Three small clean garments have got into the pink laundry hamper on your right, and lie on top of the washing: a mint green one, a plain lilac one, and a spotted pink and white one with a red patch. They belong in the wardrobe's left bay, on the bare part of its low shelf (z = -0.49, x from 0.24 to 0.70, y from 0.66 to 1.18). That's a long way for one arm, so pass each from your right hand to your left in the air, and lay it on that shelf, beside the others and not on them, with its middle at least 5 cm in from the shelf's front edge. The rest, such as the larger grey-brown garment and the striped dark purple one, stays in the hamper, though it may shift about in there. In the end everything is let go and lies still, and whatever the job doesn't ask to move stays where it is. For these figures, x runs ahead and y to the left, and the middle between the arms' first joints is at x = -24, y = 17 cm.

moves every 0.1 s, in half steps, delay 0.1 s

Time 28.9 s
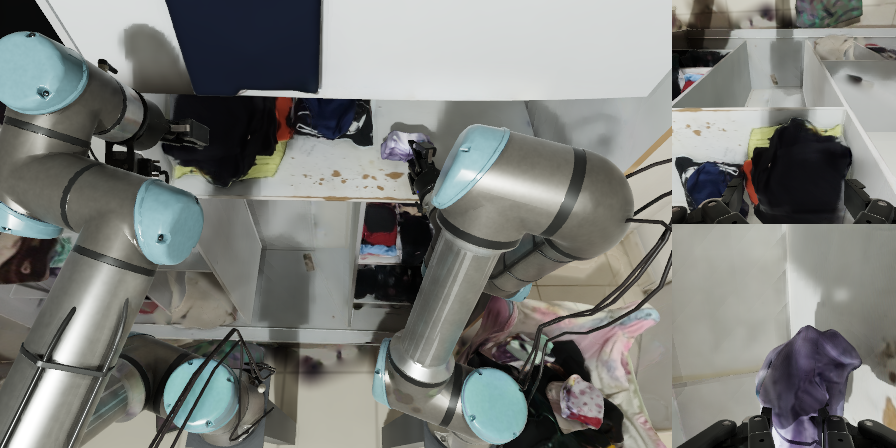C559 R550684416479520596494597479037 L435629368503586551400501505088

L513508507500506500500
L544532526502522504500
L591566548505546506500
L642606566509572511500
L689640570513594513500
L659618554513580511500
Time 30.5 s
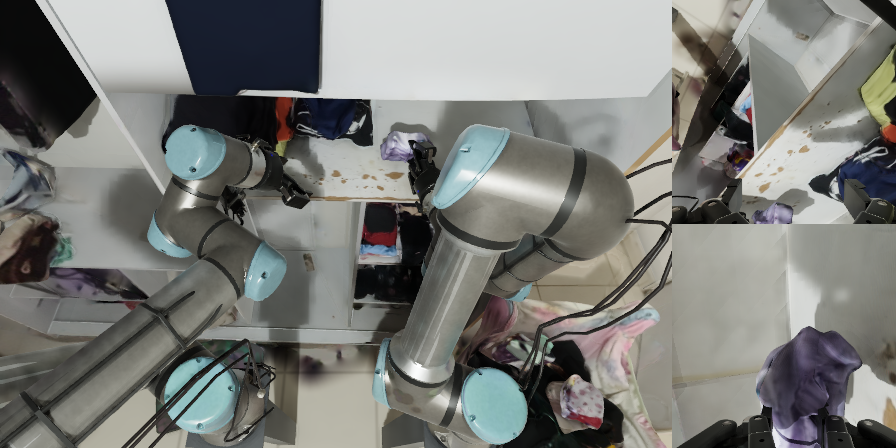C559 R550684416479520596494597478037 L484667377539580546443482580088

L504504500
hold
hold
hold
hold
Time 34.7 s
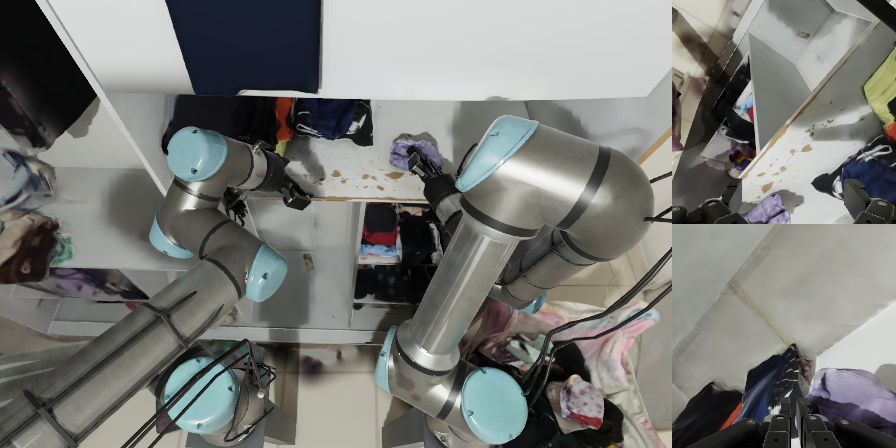C559 R550681412465510593572567519009 L485668377540580545444482581088

L507500509504504504500
L531498535513512511500
L568498570528526520500
L614500608543540532500
L657504637556552541500
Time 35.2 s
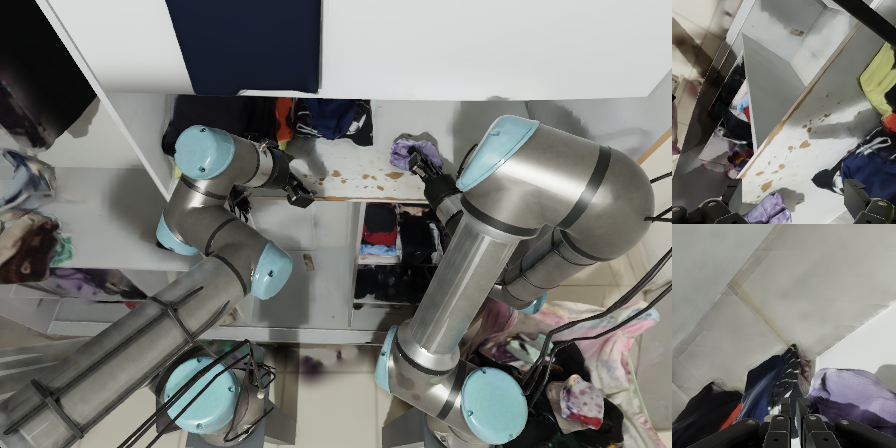C559 R550681411465510593572567519009 L487668379539580546447478582088

L690514650564560549500
L712524646567562552500
L668524610552548542500
L665530592550544540500
L645532572543538534500
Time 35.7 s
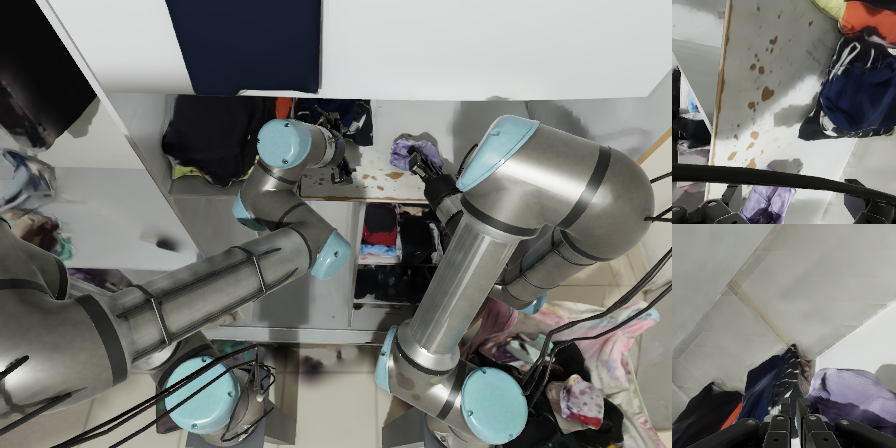C559 R550681411465510593571567519009 L514670401536572559482443580088

L619528554536530527500
L586520537526520520500
L554512521515512511500
L529506511508506505500
L515502507
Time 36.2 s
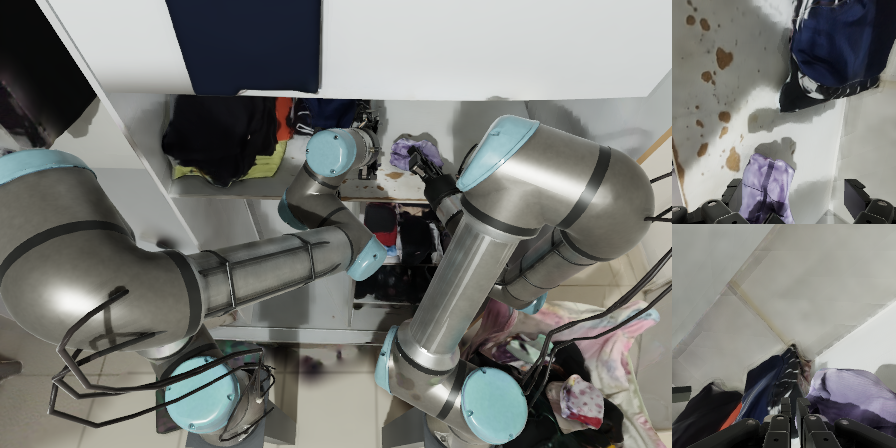C559 R550681411465510593571567519009 L530674408536566566501429571088

L506500503
L504500502
hold
hold
hold
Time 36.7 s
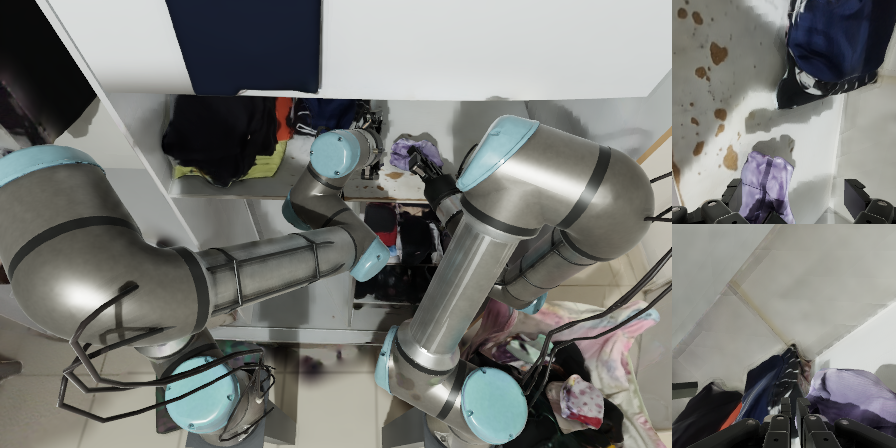C559 R550681411465510593571567519009 L531674409536565566502428570088

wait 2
R500498502498500502492
R503494510493504509492
R508488519484510520492
R513480529475516530492
R517474537465524541492
R517470539458530550492
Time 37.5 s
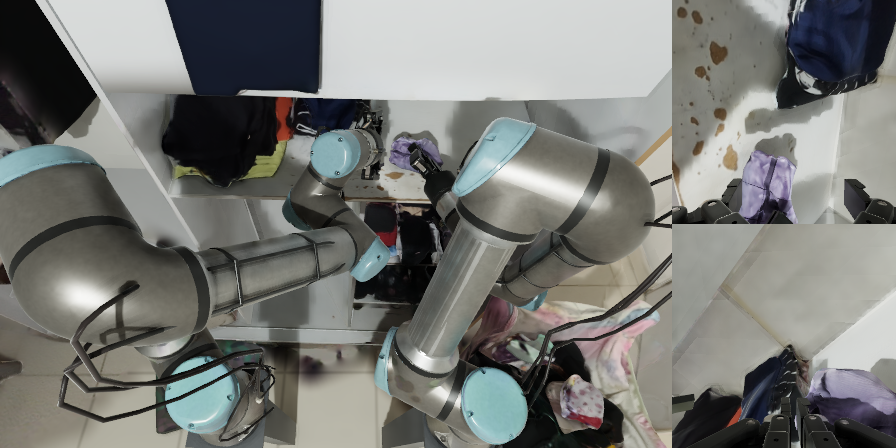C559 R551680413468513594567573513009 L531674409536565566502428570088

R517470535453536554492
R514470527451538557492
R511470515451540555492
R506472503454540550492
R503476494458538544492
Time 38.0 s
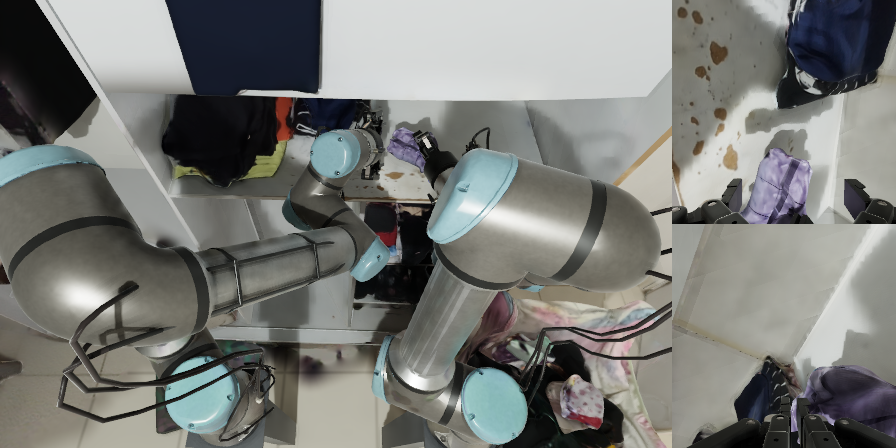C559 R553676418477527594547587487009 L531674409536565566502428570088

R503480488465534535492
R501484488474526526492
R501490490483518518492
R501494494491510511492
R502498496494506505492
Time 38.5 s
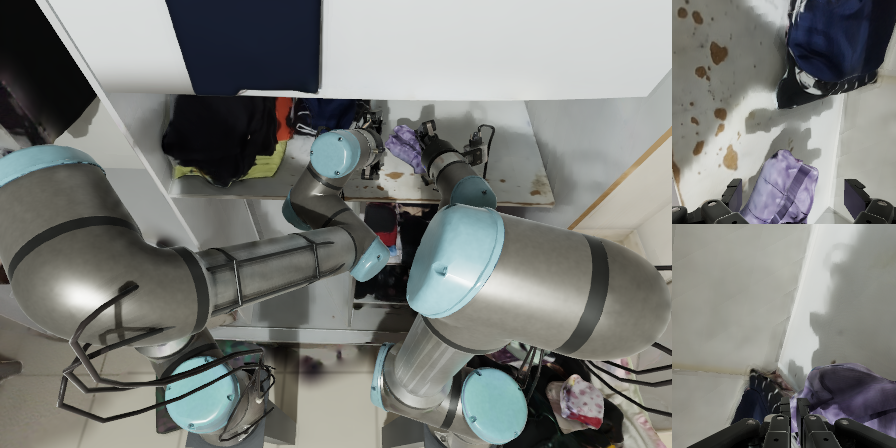C559 R553672417487541590524590463009 L531674409536565566502428570088

R502498498
R500500500
hold
hold
hold
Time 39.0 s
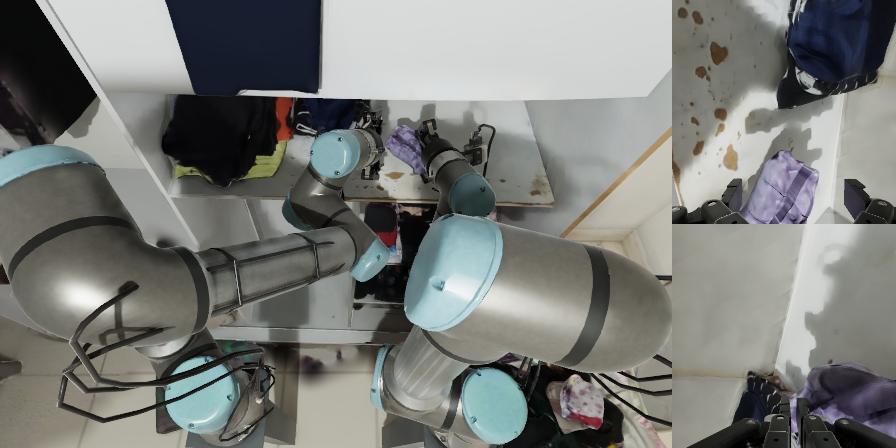C559 R553672416488543590522589461009 L531674409536565566502428570088

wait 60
R502502502
R504508504496496498492
R509518507492490495492
R515530509487484489492
R521540512481476486492
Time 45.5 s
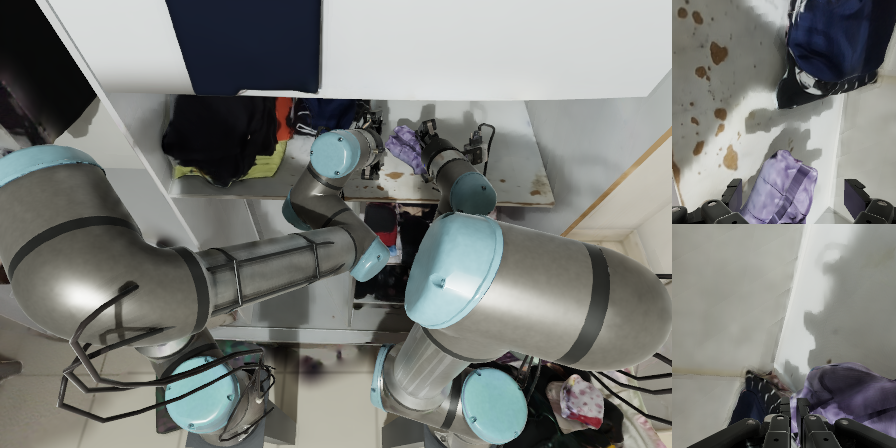C559 R554673417487544589524588460009 L531674409536565566502428570088

R527548512477470484492
R531550509475464484492
R535550505475458486492
R538544501477454490492
R540536497480450496492
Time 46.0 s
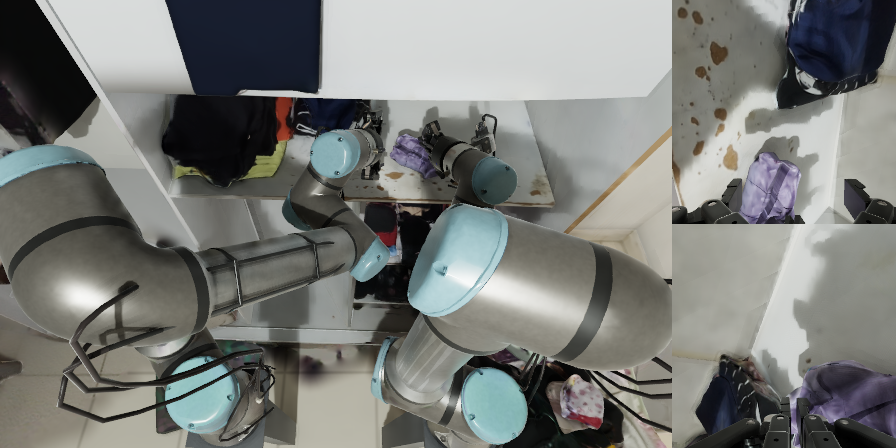C559 R557681418478556580537581454009 L531674409536565566502428570088

R541524492484448499492
R541510488490450505492
R543496486497452510492
R545482484503456514492
R545468486510460517492
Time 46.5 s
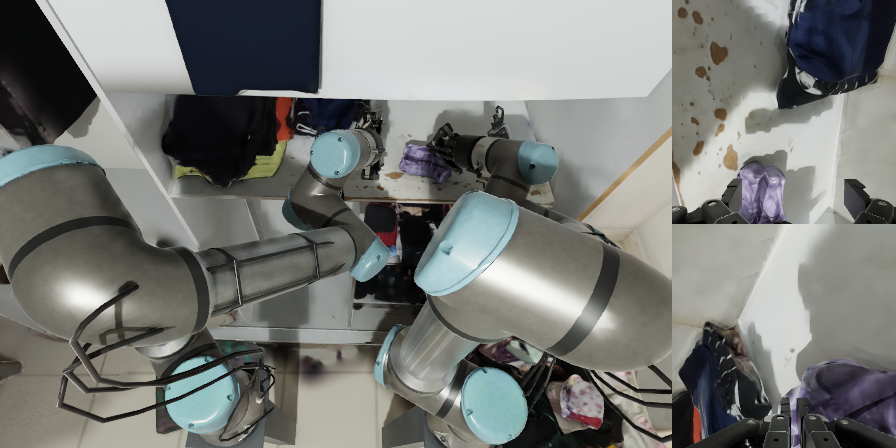C559 R563685417458562567549577459009 L531674409536565566502428570088

R547458488514466519492
R547452490518472519492
R545448492518478517492
R542450494518484517492
R536456495515488513492
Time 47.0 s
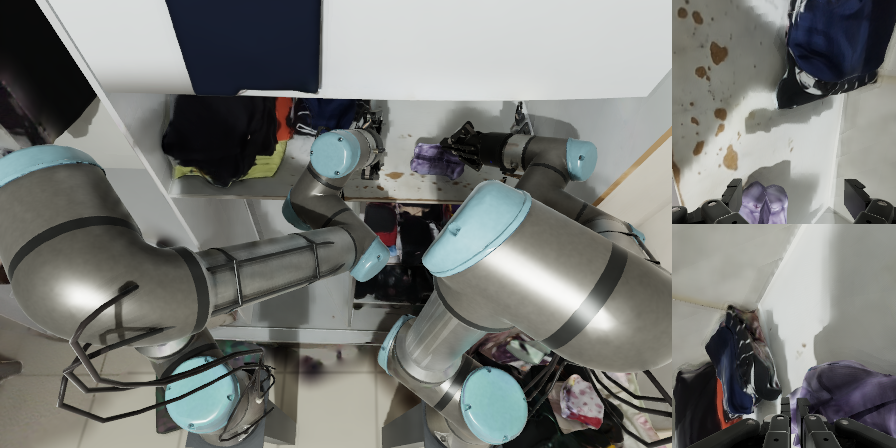C559 R569680416443554561548583472009 L531674409536565566502428570088

R528466498513492509492
R518476498508496505492
R510486499506498503492
R506492499
R504494500
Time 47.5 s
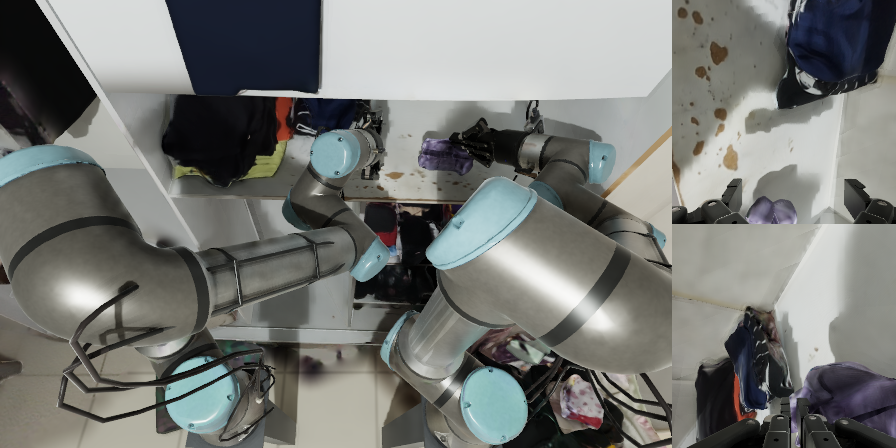C559 R574675415437547562545587480009 L531674409536565566502428570088

R502496500
hold
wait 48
L506506503497500492500
L523520508488496473500
L543538514475494448500
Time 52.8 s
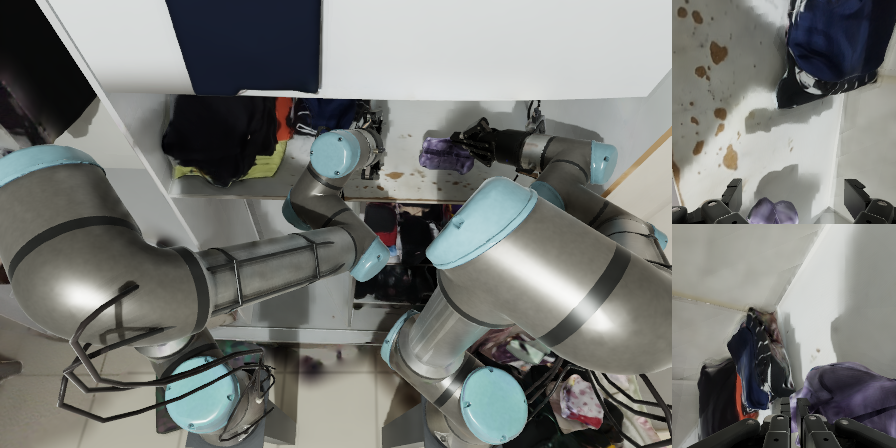C559 R574674415437546562544587480009 L532674409537565566501428570088

L558550517463492423500
L564554515456492410500
L557550511454494410500
L543538504461496425500
L526524502473498448500
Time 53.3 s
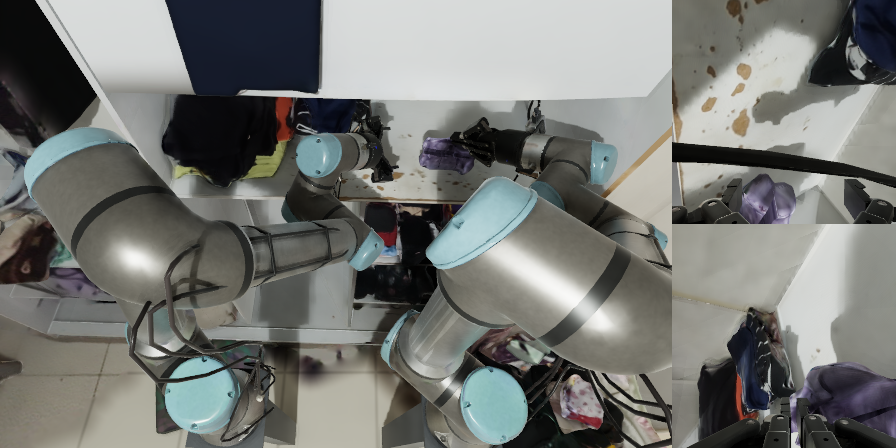C559 R574674415437546562544587480009 L540681411558558557475446581088

L514514499483500469500
L506506499490500483500
L502504500495500492500
hold
hold
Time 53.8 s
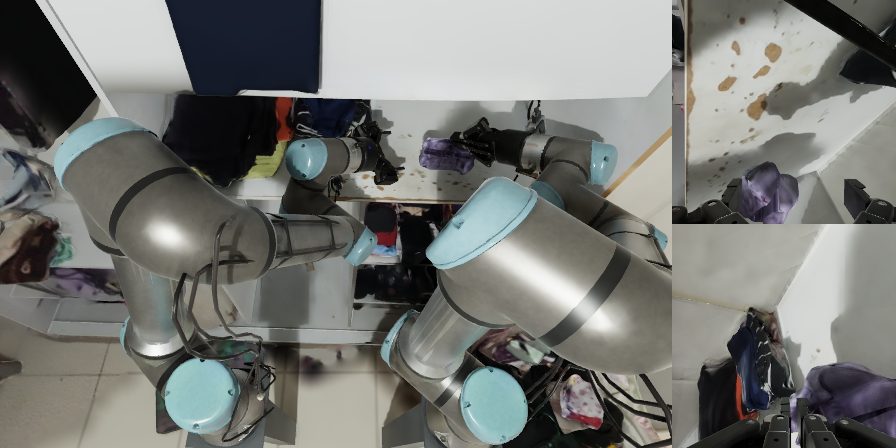C559 R574674415437546562544587480009 L542683411567553552466459585088

hold
L504500502496500496500
L514502503483500485500
L528504504464500473500
L540504502442500459500
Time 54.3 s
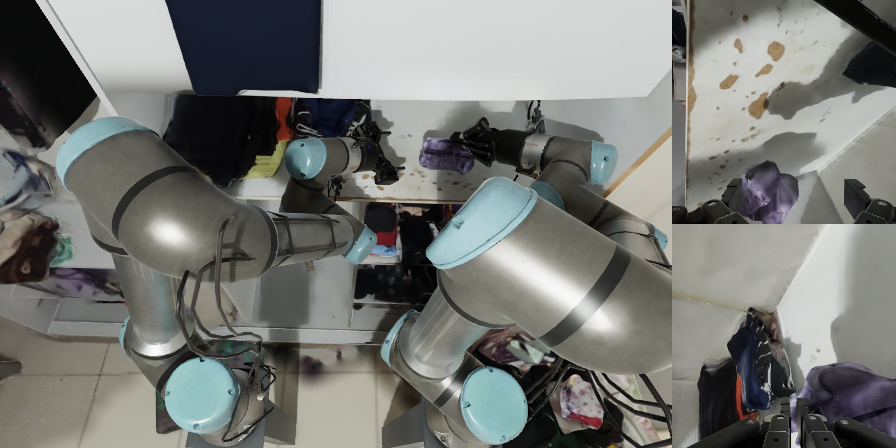C559 R574674415437546562544587480009 L543683411569552551465463586088

L546502502423502449500
L544498502407502442500
L534490501398504441500
L522486502399506445500
L510482501409506452500
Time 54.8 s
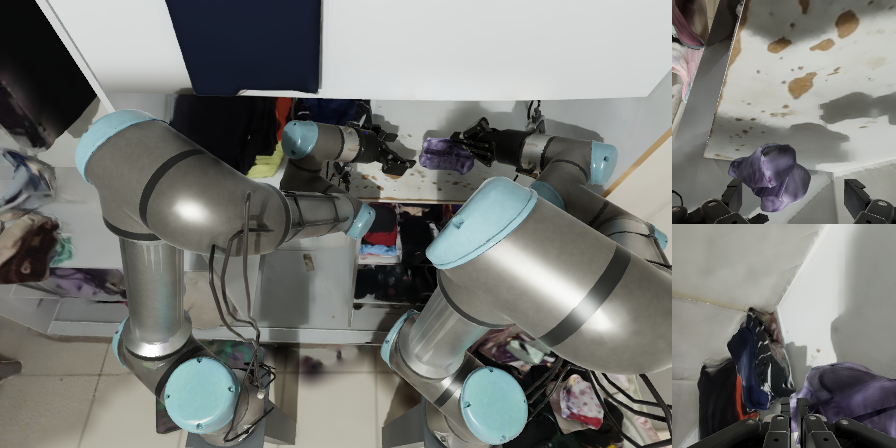C559 R574674415437546562544587480009 L549683412583548530462508592088

L502484500429506464500
L500488500452504478500
L498492500471502487500
L500496500485502493500
L500498500494500497500
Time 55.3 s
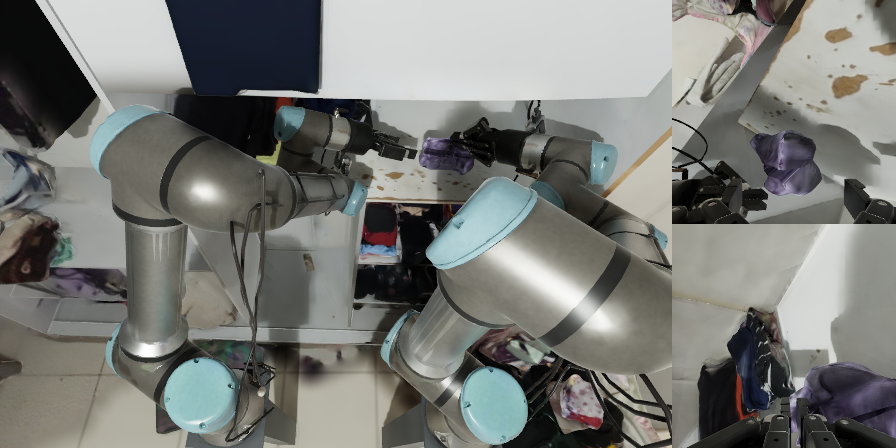C559 R574674415437546562544587480009 L550681412591539512469545583088

hold
hold
hold
hold
hold
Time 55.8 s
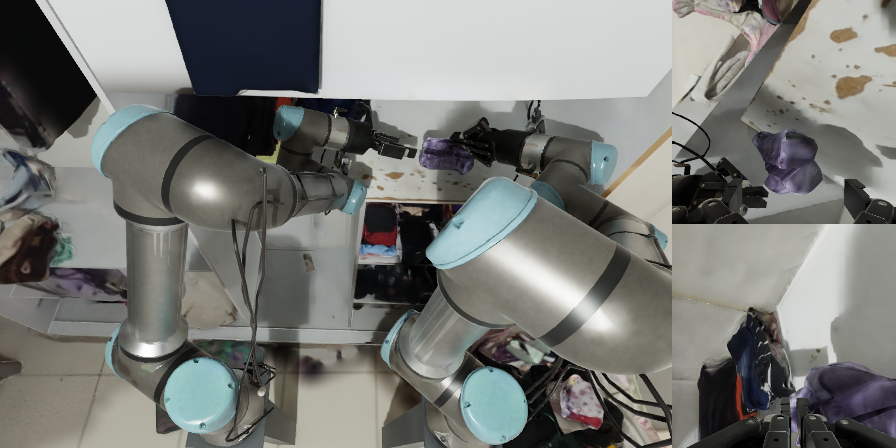C559 R574674415437546562544587480009 L550681412592539512469547583088

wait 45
L541524504
L619572510
L659598508
L641588506
L602566501
L560540499
L530522497
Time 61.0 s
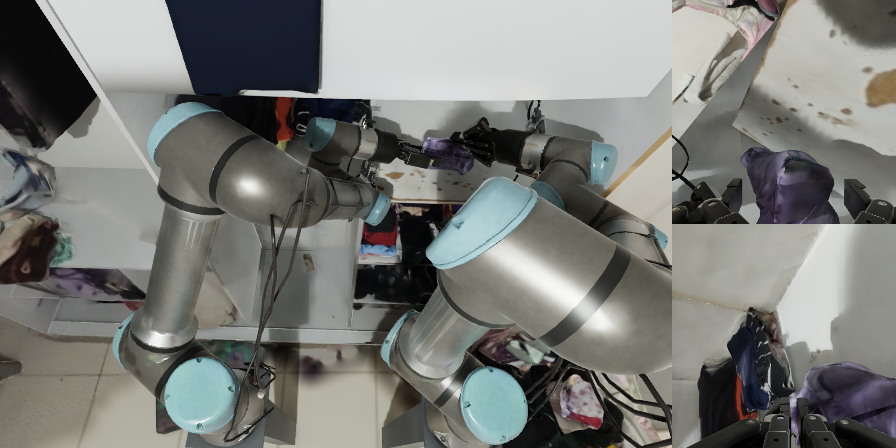C559 R574674415437546562544587480009 L567691413591539512469547583088

L514512499
L506506497
L502504498
hold
hold
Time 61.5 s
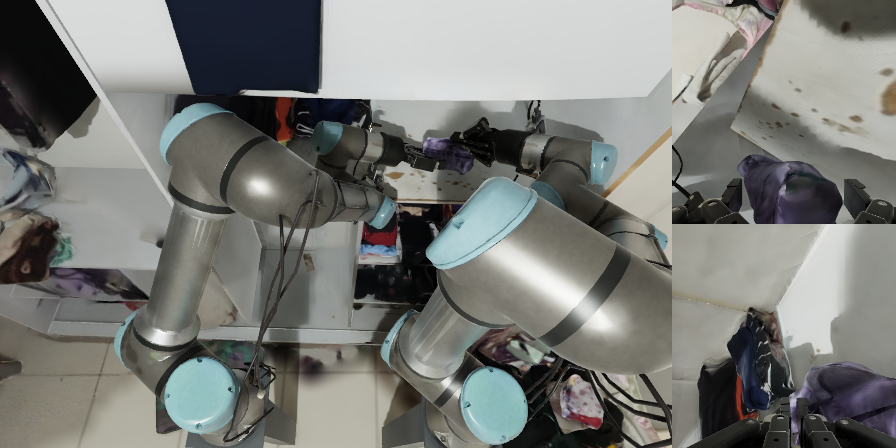C559 R574674415437546562544587480009 L570694413591539512469547583088

hold
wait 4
L500498502500500500460
L500496502500500500460
L502496502500500500460
hold
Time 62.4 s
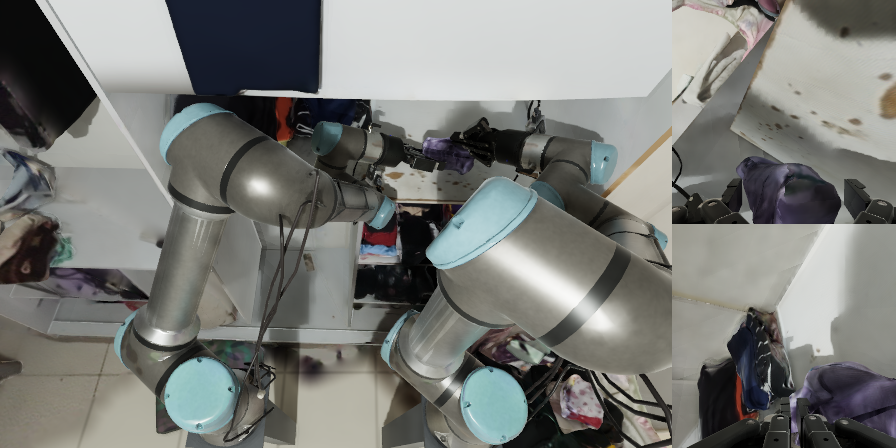C559 R574674415437546562544587480009 L570694413591539512469548582083

L502498500500500500460
L502498500500500500460
L500500500500500500460
L500500500500500500460
L500502500500500500460
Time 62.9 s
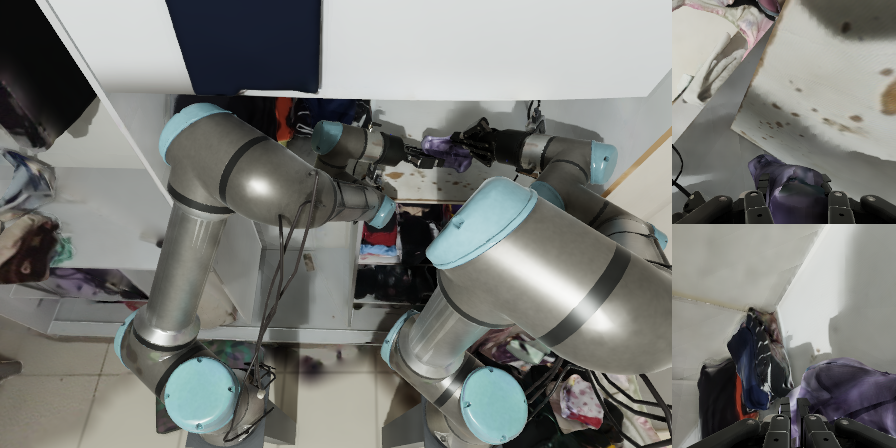C559 R574674415437546562545587480009 L570693413591539512469547583039

L500504500500500502466
L500504500500500502467
L500504500500500502467
L500504500500500500467
L500504500
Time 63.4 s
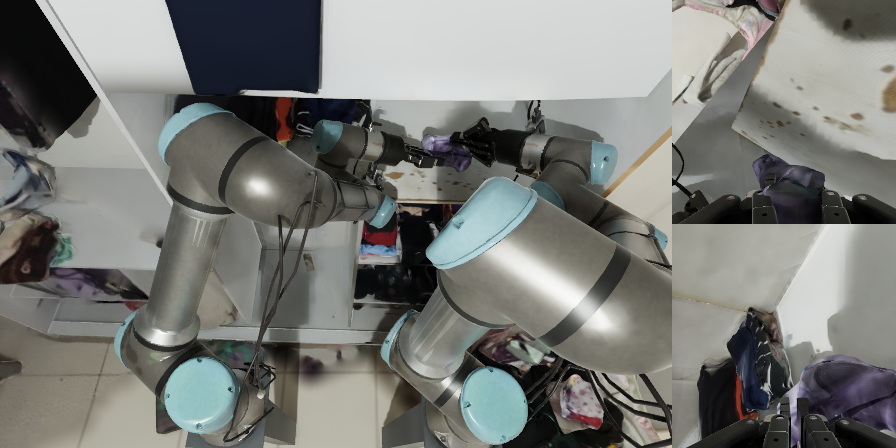C559 R574674415437546562545587480009 L570693413591539512469547583033

L500504500
L498504500
L498506500
L498506500
L498506500
L498506500
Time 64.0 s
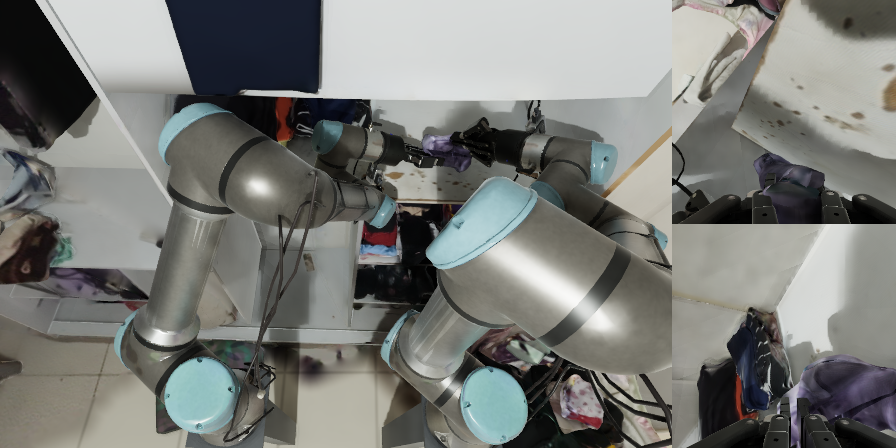C559 R574674415437546562545587480009 L570693413592538512470547583033

L500506500
L500506500
L500506500
L500504500
L500504500
L500504500
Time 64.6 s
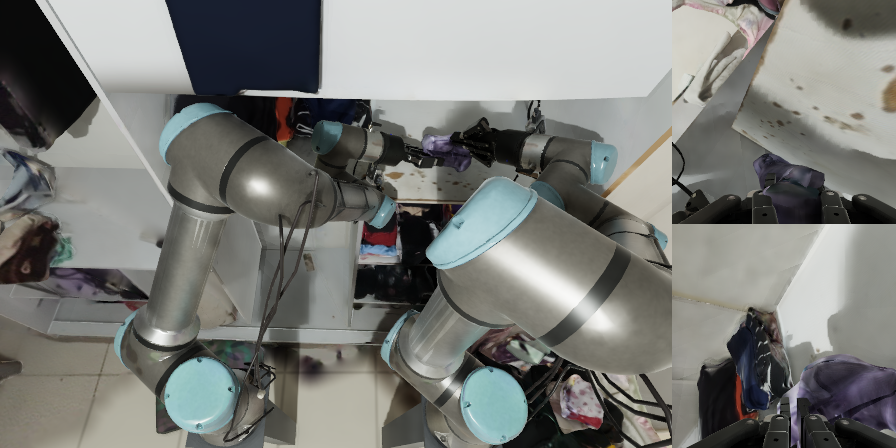C559 R574674415437546562545587480009 L570693413592538512470547583033

L500504500
L500504500
L500504500
L500504500
L500504500
R502498496500500500540 L500504500
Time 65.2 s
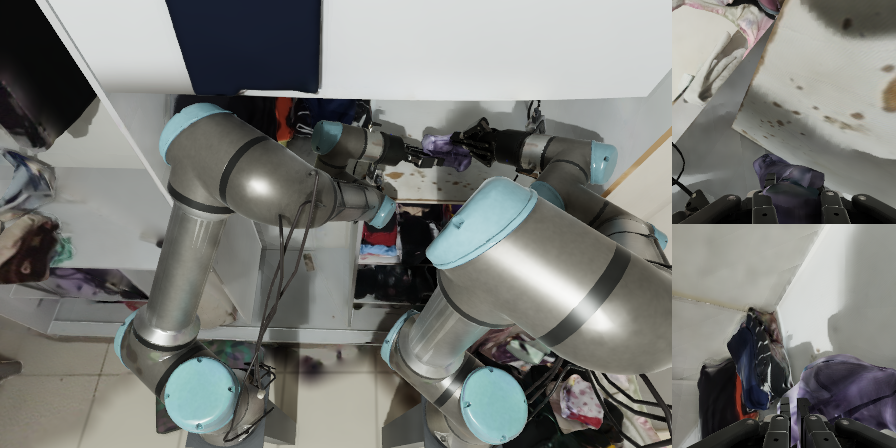C559 R574674415437546562544587480009 L570693413592538512470547583033

R503498492500500500540 L500504500
R503496488500500500540 L500506500
R505496484500500500540 L500504500
R505498484498500500540 L500502500500500502470
R505498486498500500540 L500500500500500502470
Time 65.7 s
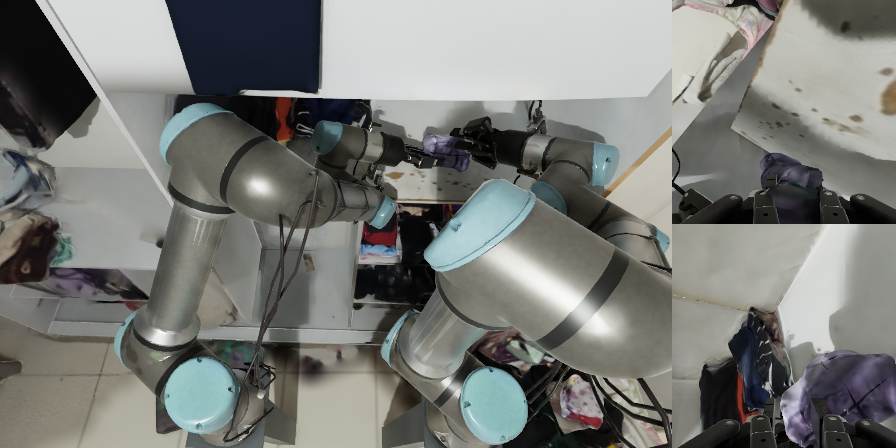C559 R574674414437546562544588481041 L570693413592539512470547583031

R505498486498500500539 L500500500500500500470
R505498486500500500539
R505500488500500498530 L500496498
R503500488500500498517 L500496498
R503500488
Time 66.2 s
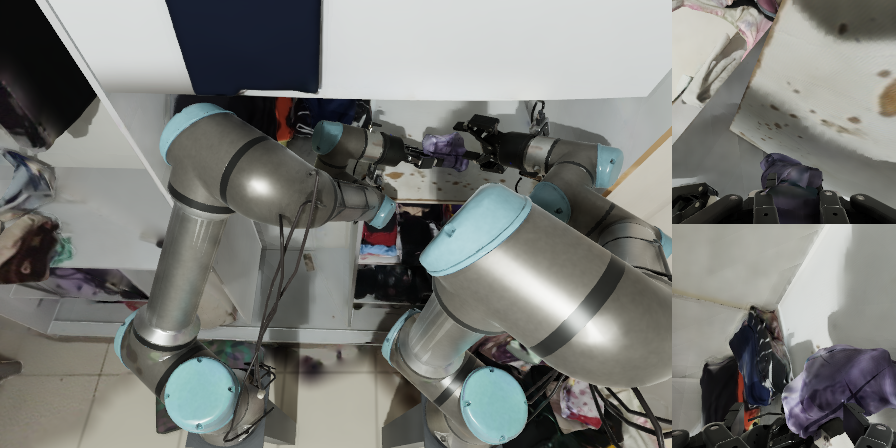C559 R575673412436546562544588481086 L570694413591539512469547583031

R503500490
R503500490
R503502490
R503502490
R503502490
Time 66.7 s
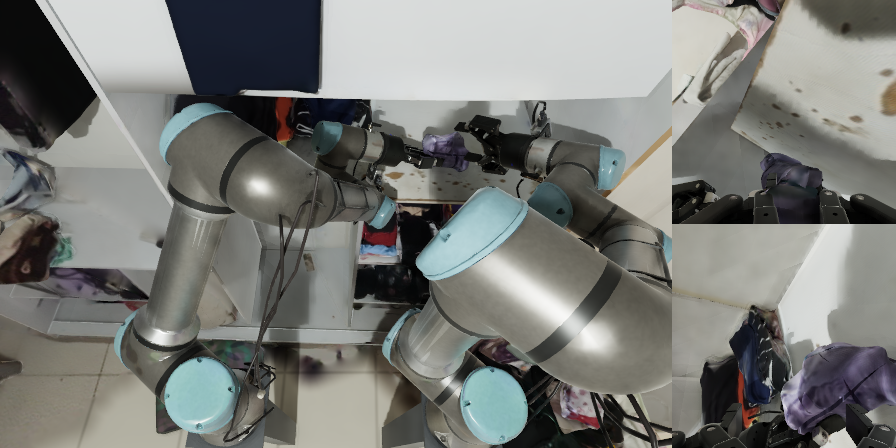C559 R575672411437546562544588481087 L570693413592539512470547583030

R503502492
R503500492
R503500492
R503500490
R503502490
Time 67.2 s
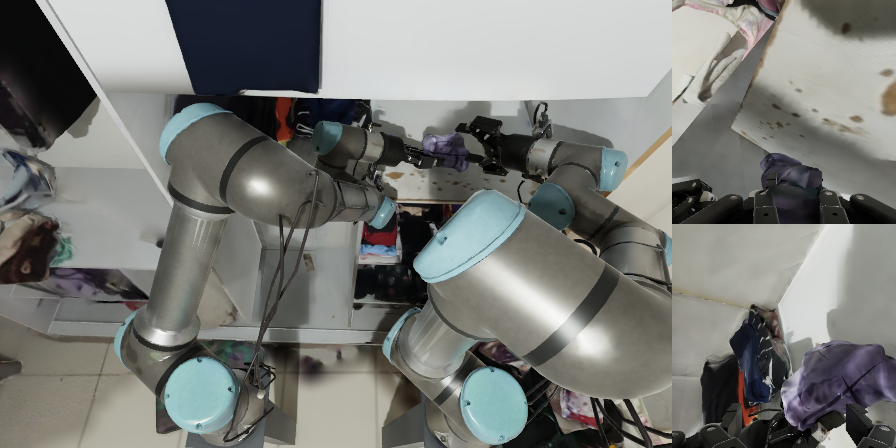C559 R575672410437546562544588481087 L570693413592539512470547583030

R503502490
R503502492
R503502494
R502504496
R502504498
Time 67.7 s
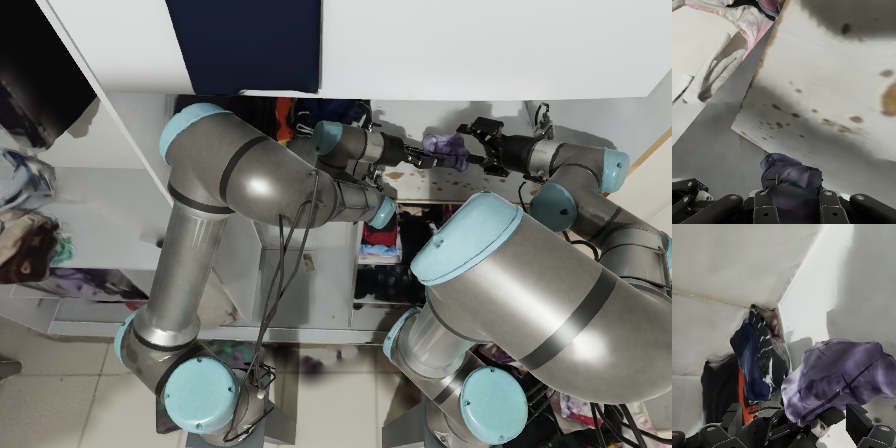C559 R576672409437546562544588481087 L570693413591539512470547583030

R502504498
R502504498
hold
hold
hold
hold
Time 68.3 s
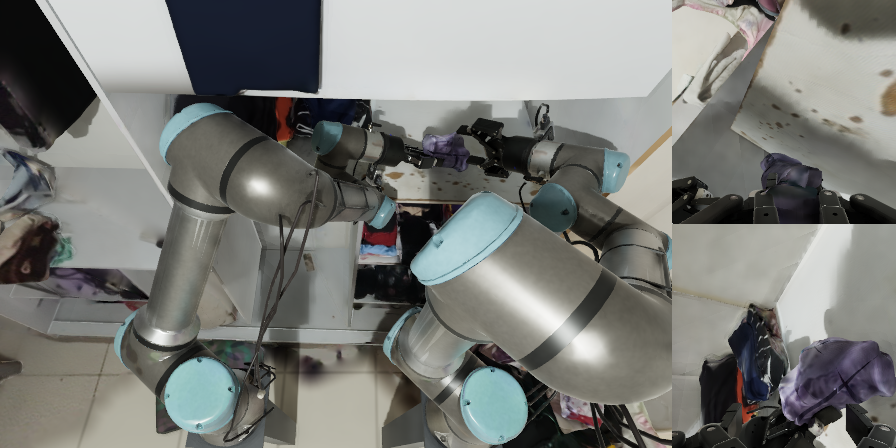C559 R576672408437546562545587480087 L570694413591539512469547583030

hold
L488496499502500502490
L455484494507498507490
L404470480515496513490
L342458462524494522490
L283454435535494529490
L234460401539494537490
L282472413533496531490
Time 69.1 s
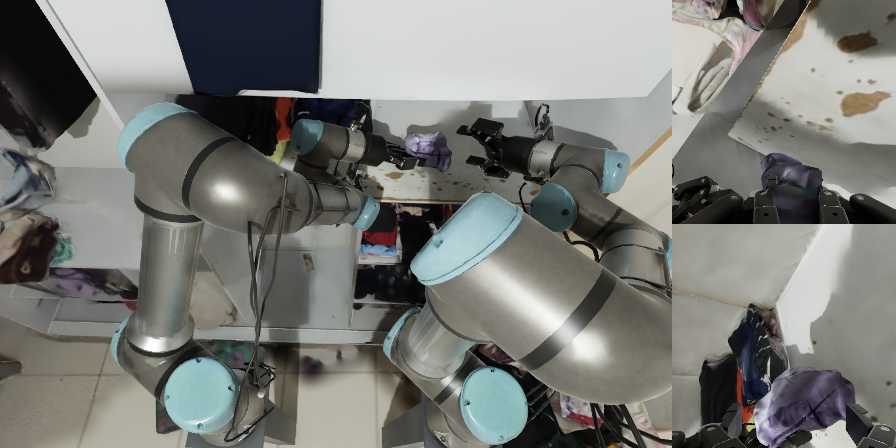C559 R576672408437547562545587480087 L557690410589543516465539585030

L259488385533498535490
L247510358534500539490
L297514379527502532490
L282534354527504536490
L285552338527504538490
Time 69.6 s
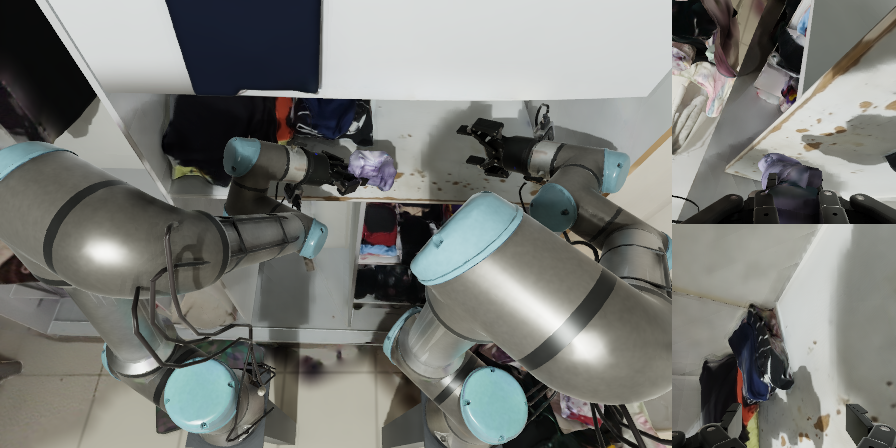C559 R576672408437546562545587480087 L518687392578556527459514590030

L332548368521504530490
L337558362519504530490
L360560372516506527490
L386554394512504521490
L421540423509504515490
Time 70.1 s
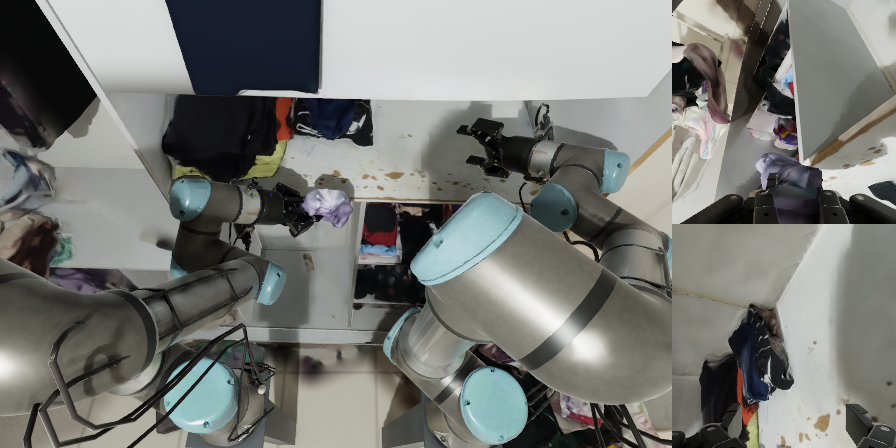C559 R576672408437546562545587480087 L493693373570564532460498592030

L452526452505502510490
L474516474
L487508487
L493506493
L496504496
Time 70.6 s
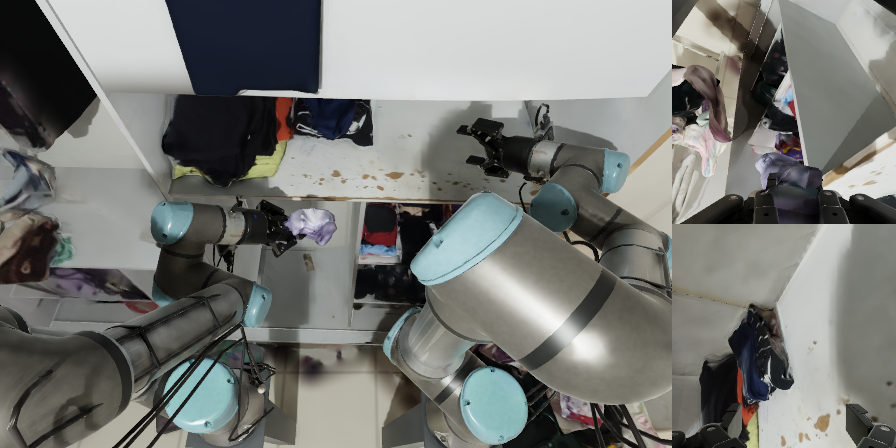C559 R576672408437546562545587480087 L484698364566567533462492592030

L498502498
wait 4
L496502502
L485510507498500502490
L467524513497500506490
L446540521493502509490
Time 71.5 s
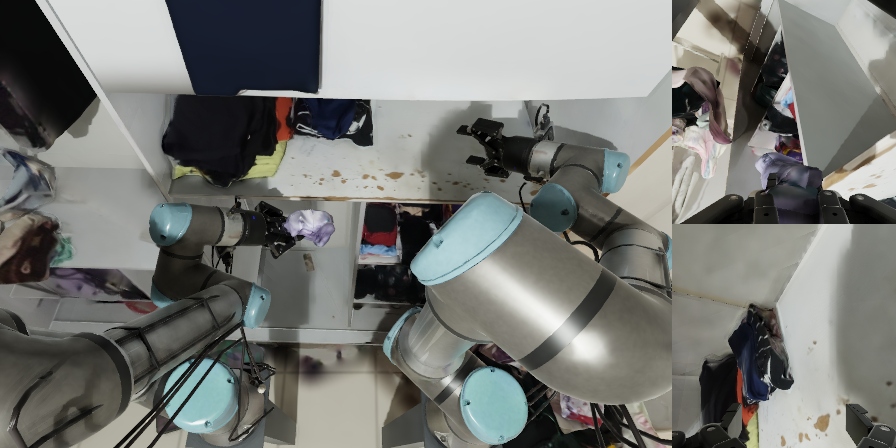C559 R576672408437546562545587480087 L483698364566567533462492592030

L420558527491502513490
L394572529487502513490
L372584527485502511490
L351592521483502508490
L334598513482502502490
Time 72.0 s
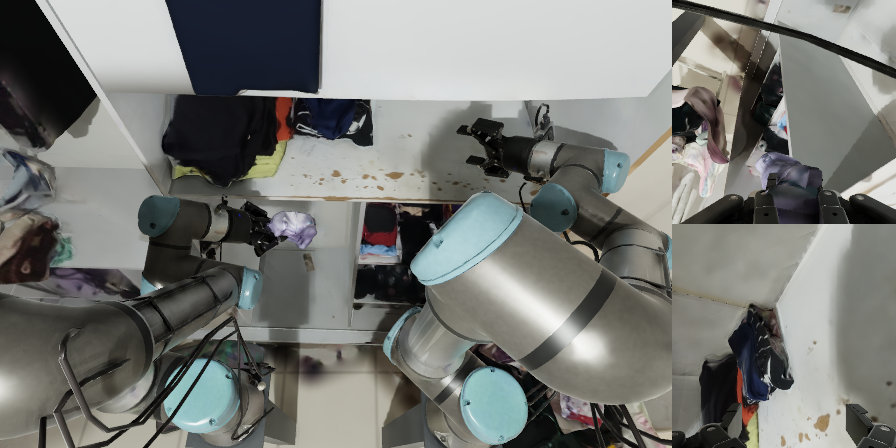C559 R576672408437546562545587480087 L470707368562573529463494593030

L321600502482500496490
L312600490483498489490
L307596477486496481490
L308592465490492475490
L311586452495490470490
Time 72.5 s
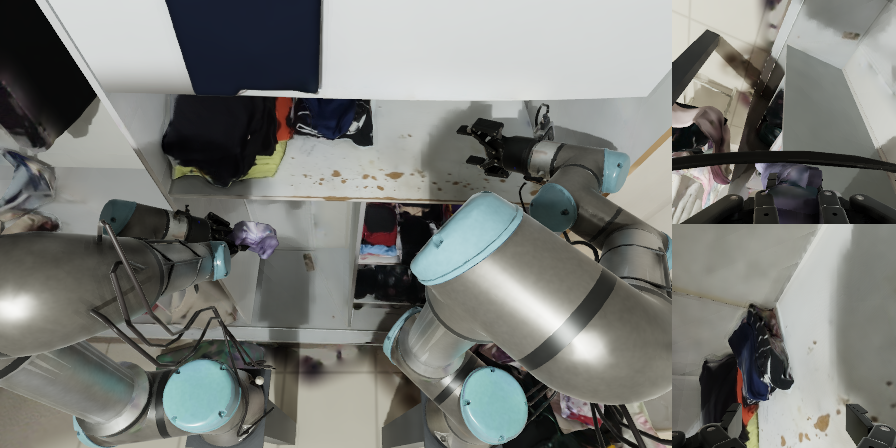C559 R576672408437546562545587480087 L443722368563574522463504593030

L318578444501486468490
L330570439507482465490
L342562436511478465490
L358556434515476467490
L374548437517476470490
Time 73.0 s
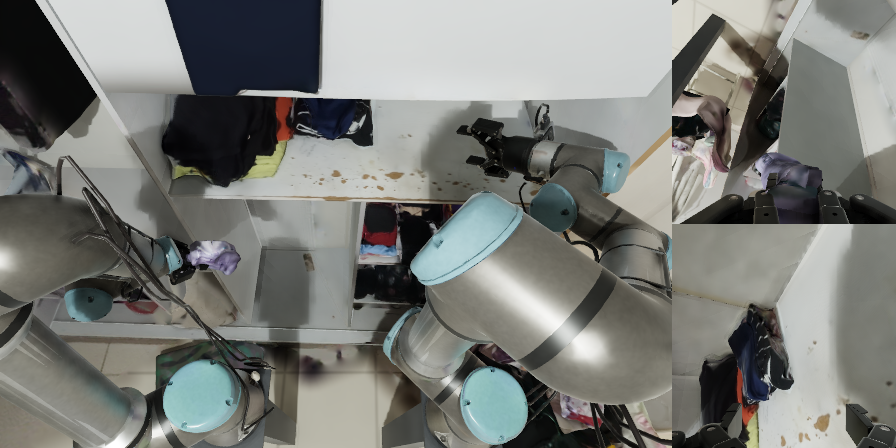C559 R576672408437546562545587480087 L417734360573563527457510590030

L393540443518478476490
L415532451516480480490
L439522463511484487490
L462514477507490491490
L477508488504494496490
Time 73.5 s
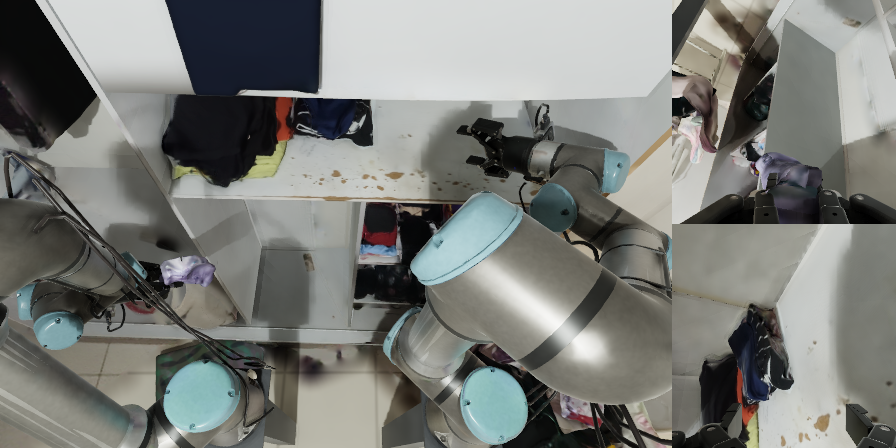C559 R576672408437546562545587480087 L402739352576551540449509586030

L490504495
L494502499
hold
hold
hold
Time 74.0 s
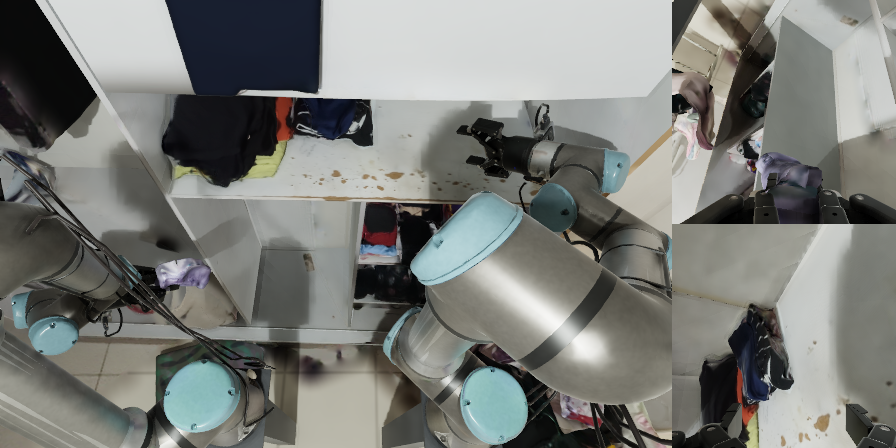C559 R576672408437546562545587480087 L400740350576550542447509585030

L492504505
L474516520503500506490
L442532545505500514490
L402554577506500524490
L359578609509500533490
L320602640512500541490
L350584618509500535490
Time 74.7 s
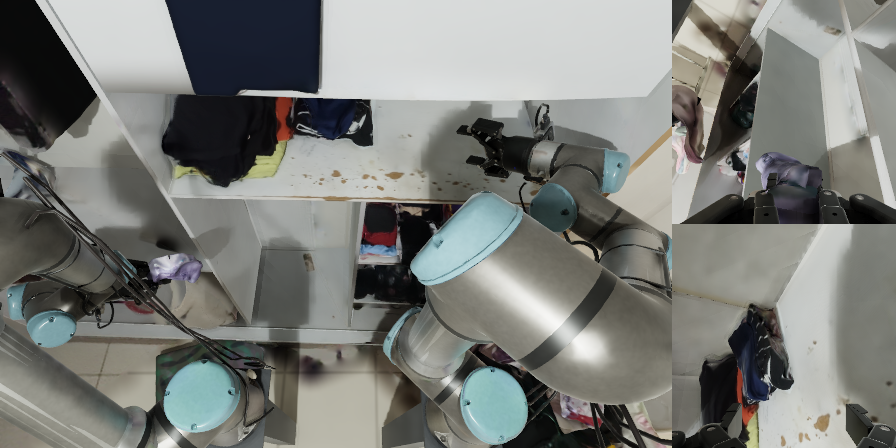C559 R576672408437546562545587480087 L389746359572555543447502585030

L327600636512498541490
L303616652514494547490
L338596625511494539490
L310616647514492547490
L289630661517488553490
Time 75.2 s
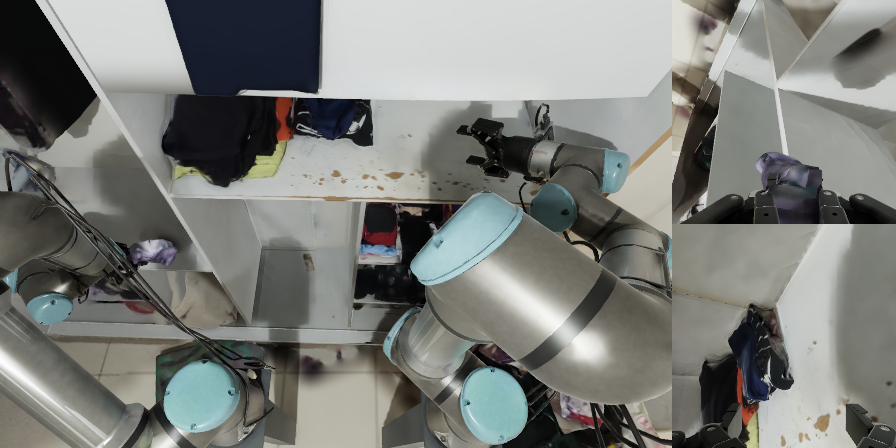C559 R576672408437546562545587480087 L362761379558566548447485584030

L331606631514490543490
L308620647518486549490
L297628652523484554490
L338602623518486545490
L325612630522482548490
